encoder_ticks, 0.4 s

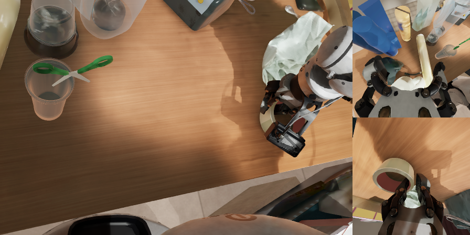R joints -117 61 107 -115 -77 -44 -16, 355 -248 30, 0 0 -100, 53 85 0, 17. L joints 112 -30 -161 -118 -8 -17 -80, 355 438 274, 75 -32 -59, -39 -92 0, 120. Camera 128 212 690, 27 -33 -90, -8 -94 32
715,2742,3263,736,1172,1551,1865,17,3326,1705,215,703,1957,1856,1132,120

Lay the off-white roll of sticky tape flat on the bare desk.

718,2764,3246,740,1179,1574,1852,0,3326,1705,215,703,1957,1856,1132,120
